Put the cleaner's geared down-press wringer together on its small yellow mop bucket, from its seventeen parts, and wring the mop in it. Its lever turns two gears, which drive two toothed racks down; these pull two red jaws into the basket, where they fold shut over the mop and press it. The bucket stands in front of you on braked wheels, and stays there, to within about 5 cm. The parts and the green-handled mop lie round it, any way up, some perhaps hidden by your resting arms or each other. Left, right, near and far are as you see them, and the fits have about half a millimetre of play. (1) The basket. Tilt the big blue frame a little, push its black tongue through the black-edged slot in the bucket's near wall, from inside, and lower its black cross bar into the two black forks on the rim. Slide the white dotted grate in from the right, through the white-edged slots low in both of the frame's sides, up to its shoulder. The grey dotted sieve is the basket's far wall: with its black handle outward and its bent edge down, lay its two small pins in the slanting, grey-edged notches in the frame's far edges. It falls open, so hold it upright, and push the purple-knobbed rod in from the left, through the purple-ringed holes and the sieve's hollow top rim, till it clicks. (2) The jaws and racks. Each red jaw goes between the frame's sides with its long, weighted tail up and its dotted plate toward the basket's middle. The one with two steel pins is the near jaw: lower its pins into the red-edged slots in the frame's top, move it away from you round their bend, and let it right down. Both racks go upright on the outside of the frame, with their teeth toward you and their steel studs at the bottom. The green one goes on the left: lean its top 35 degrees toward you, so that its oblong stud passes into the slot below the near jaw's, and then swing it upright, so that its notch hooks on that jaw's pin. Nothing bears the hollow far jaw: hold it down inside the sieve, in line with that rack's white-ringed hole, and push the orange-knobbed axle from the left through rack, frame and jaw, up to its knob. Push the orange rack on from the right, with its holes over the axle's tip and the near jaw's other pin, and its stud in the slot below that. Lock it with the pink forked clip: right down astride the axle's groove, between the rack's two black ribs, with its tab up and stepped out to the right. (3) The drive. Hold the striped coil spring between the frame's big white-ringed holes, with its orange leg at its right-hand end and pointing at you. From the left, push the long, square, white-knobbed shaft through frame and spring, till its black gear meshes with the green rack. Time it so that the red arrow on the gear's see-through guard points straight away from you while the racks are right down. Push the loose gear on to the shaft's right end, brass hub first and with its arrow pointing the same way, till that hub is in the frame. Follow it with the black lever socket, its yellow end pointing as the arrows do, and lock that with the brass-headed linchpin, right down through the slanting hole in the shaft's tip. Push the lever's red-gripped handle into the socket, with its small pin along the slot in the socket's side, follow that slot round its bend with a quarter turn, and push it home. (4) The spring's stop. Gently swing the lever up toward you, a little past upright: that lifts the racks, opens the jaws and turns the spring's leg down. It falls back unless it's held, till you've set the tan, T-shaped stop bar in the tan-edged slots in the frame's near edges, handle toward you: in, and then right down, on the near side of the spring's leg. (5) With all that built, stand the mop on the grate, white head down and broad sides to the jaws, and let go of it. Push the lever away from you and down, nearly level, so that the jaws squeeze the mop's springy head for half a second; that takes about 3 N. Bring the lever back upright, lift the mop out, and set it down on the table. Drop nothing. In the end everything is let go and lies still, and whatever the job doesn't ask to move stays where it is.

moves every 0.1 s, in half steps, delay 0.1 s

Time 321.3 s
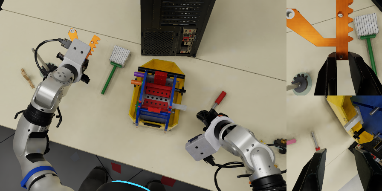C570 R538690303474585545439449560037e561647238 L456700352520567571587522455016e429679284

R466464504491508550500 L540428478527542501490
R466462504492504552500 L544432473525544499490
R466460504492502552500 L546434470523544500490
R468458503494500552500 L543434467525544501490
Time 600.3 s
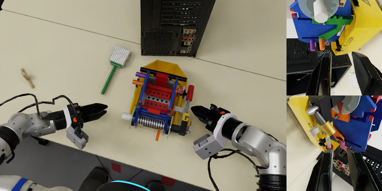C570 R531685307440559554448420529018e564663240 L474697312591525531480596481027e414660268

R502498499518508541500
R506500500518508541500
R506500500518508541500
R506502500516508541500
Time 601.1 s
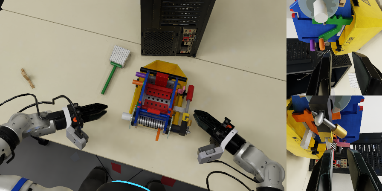C570 R533689307428513568498401517018e564675234 L474697312591525531480596481027e414660268

R511518501514510542500
R511520501511510540500
R510524499511508540500
R508526500511508540500
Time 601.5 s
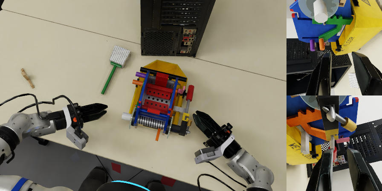C570 R534692308432488573525404508018e560684235 L474697312591525531480596481027e414660268

R508528500508508537500
R508524498507506531500
R506518498505504524500
R499512502502502516500
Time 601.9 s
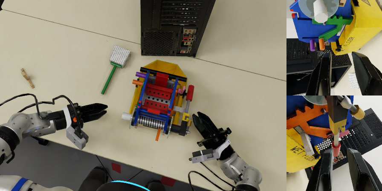C570 R535696308441469574546411501018e555692239 L474697312591525531480596481027e414660268

R495506505501502510500
R490502509501500510500
R491500511503500510500
R493502506502500506500
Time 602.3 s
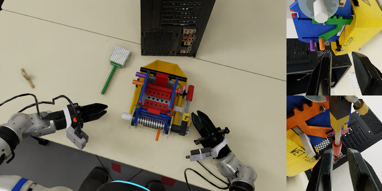C570 R535696310444464575553415498018e553693241 L474697312591525531480596481027e414660268

R493506498
R493504496
R493504496
R497502497
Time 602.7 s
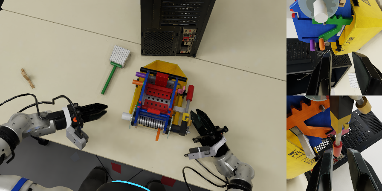C570 R534697311445463575553415498018e552694243 L474697312591525531480596481027e414660268

R497502497
hold
R497502497
hold
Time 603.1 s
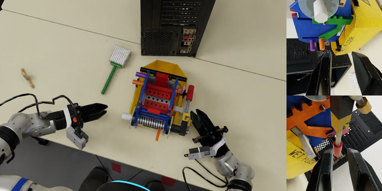C570 R534697311445463575554416498018e552694242 L474697312591525531480596481027e414660268

hold
hold
hold
R494496508496498501500
R488492516494498502500
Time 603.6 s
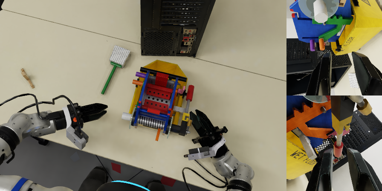C570 R534697311445463575554416499018e552694242 L474697312591525531480596481027e414660268

R489492513
R490490515
R490492515
R490492517
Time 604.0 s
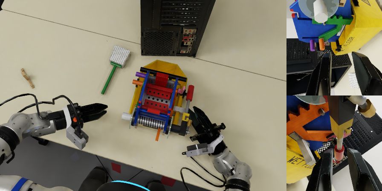C570 R532696313444464575555416501018e552694243 L474697312591525531480596481027e414660268

R490492515
R493494512
R491494511
R491492513
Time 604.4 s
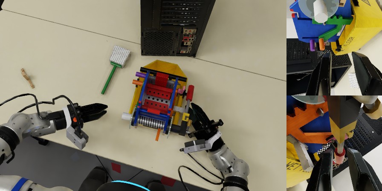C570 R530695315444465575555416501018e551694244 L474697312591525531480596481027e414660268

R493492510
R496494507
R497496503499498498482
R499498502499498498482
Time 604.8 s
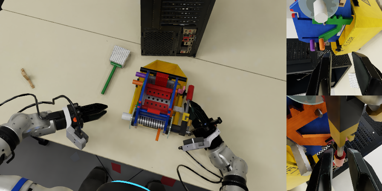C570 R530694316444465575555416501013e551694244 L474697312591525531480596481027e414660268

R499498502502500499494
R501498502502500499494
R500498500501500498494
hold
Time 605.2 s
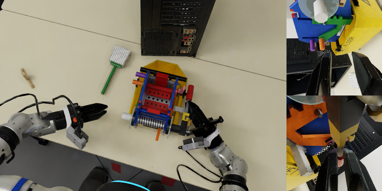C570 R529694316444465575555416501007e551694245 L474697312591525531480596481027e414660268

hold
hold
hold
R500500500499498488494
R500500500497498474494
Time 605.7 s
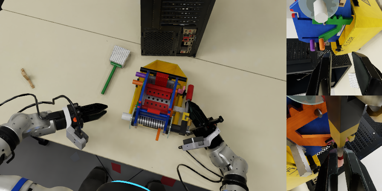C570 R529694316443466575553415501007e552693244 L474697312591525531480596481027e414660268

R498500501495496466494
R499500502494496464494
R499500502492496465494
R499500502494498464494
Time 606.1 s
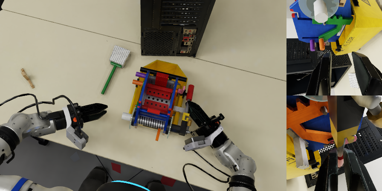C570 R529694316436481574534406505007e555690243 L474697312591525531480596481027e414660268

R501498502495498466494
R501498502495498466494
R501500502493496467494
R500500500491496467494
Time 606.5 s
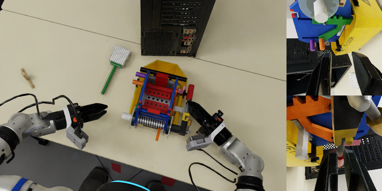C570 R529694316431498573512401509007e558685241 L474697312591525531480596481027e414660268

R501500502491498467494
R500500500491498467494
R501500502491498467494
R501500502491496467494
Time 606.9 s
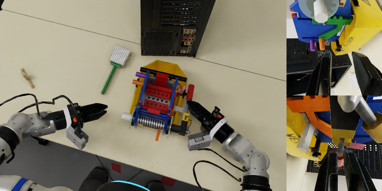C570 R529694316431518571490402515007e561681241 L474697312591525531480596481027e414660268

R501502502491496467494
R500502500491496467494
R502500499492498473494
R502500499493500481494
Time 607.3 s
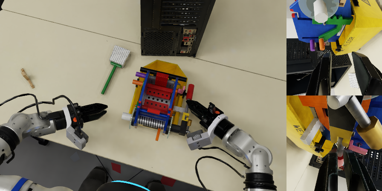C570 R529694316435536567468407519007e562676242 L474697312591525531480596481027e414660268

R499500496496500495494
R498498494499502502494
R498496492502502508494
R495496491503500510494
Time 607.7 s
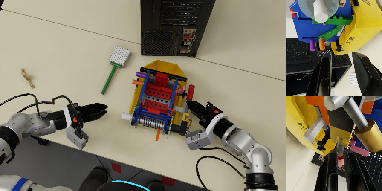C570 R529695316437541567464409521007e562675241 L474697312591525531480596481027e414660268

R496496493502500508494
R498496494
R496496493
R496496493
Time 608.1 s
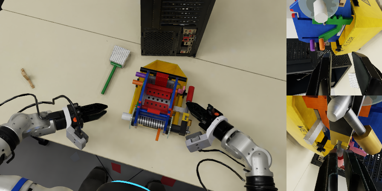C570 R529694315437538567466408520007e563675240 L474697312591525531480596481027e414660268

R496496495
R497498497
R497498497
R497498497
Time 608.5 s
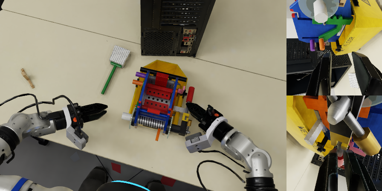C570 R529694314437538568466408520007e563675239 L474697312591525531480596481027e414660268

R498498499
hold
hold
hold
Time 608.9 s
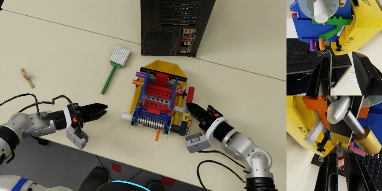C570 R529694314437538568467408520007e563675239 L474697312591525531480596481027e414660268

hold
R500494500508498498494 L495502518497486490500
R501488502517498495494 L487504535496474478500
R501486502523500492494 L482504547494464471500
R501486504524500491494 L479504550496462470500
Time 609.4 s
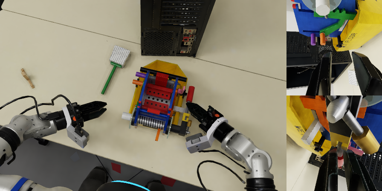C570 R529693314436534569467407515007e563676239 L473698315590519539489597478027e414661268

R501480502532500489494 L479504550496462470500
R502474501538500487494 L479504550496462470500
R502472499543502484494 L478504548496460470500
R499470498543502484494 L476504548496460470500
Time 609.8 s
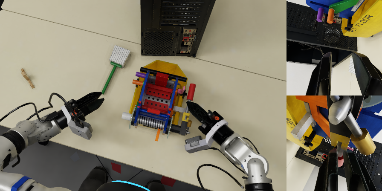C570 R529690314438523575463407498007e563677236 L470699323582505558512596475027e414667269

R501470496543500484494 L476506546494462471500
R498472492543500484494 L473508545494464471500
R497472490545500483494 L469510544494462471500
R497472488546500485494 L466510543496462470500
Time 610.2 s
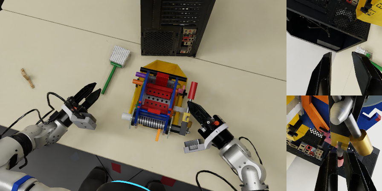C570 R529685313440509579457413477007e563679232 L466700331566494575535591477027e415672271

R496472487546500485494 L461510540495462468500
R496474485545500483494 L459514539495464468500
R495476483545500483494 L456516535495464468500
R495476481545500483494 L454516534495466468500
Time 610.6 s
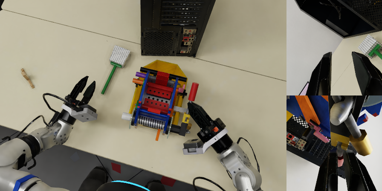C570 R528680311440493580451425456007e562682229 L460704337546487588556581483027e417679272

R495478481545500483494 L448518529495466468500
R492480479545500483494 L446520528495466466500
R492482477545500483494 L443524525495468466500
R493484475545502483494 L440526523494468464500
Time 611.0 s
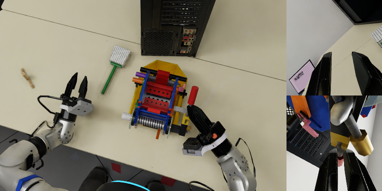C570 R527677308439477576447441439007e561685228 L451708342524484596573568494027e420686271

R492486473545502483494 L438526522494468464500e518540489
R492486473545502483494 L437526518494468464500e518536489
R492490471545500483494 L438520516495468466500
R492492471545500483494 L440518515493470467500
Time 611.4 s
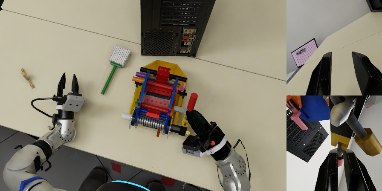C570 R526674304437463569443461427007e559689227 L440714346500486599586551507027e423692270

R491494469547502482494 L443522510488470466500
R491496469547502482494 L444522508488470464500
R489498470545502483494 L447518503486472465500
R489500470545504483494e496504514 L450516500484472465500
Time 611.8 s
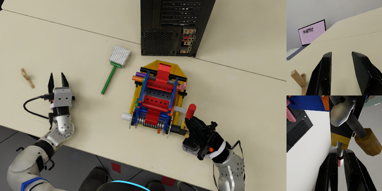C570 R525672299435451557442484420007e556694228 L429718347479495598592534522027e424694269

R489502470545504483494e499500517 L455510496482474466500
R489504470545504483494 L457506494480474466500
R490508472544502486494 L459502489478476467500
R489510470543502484494 L465498487478476467500
